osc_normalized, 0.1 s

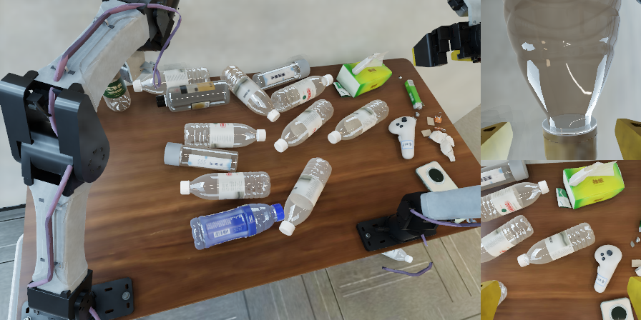R 274 -406 302, 47 1 -88, 0 -100 -1, 94. L 499 264 220, 56 71 -43, -78 63 3, 73. Camera -59 136 671, 42 -21 -88, -24 -96 12

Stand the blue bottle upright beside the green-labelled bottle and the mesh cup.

[0.000, 0.000, 0.000, 0.000, 0.000, 0.000, -1.00, -0.028, -0.046, 0.079, -0.005, -0.021, -0.006, -0.58]
